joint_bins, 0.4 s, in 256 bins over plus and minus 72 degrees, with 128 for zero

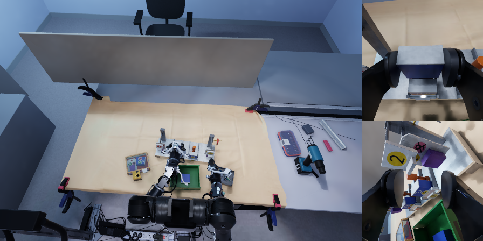R joints -18 8 -1 116 72 -22 -8, 317 -169 136, 96 4 -28, -23 -43 -87, 46. L joints -15 -6 33 101 1 27 44, 417 45 155, 94 -8 -32, -9 -100 0, 52. Camera -143 1 1255, 55 2 -83, 5 -100 1

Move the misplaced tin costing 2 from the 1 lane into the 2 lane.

128 128 128 128 128 128 128 133 135 125 130 141 132 129 133 129
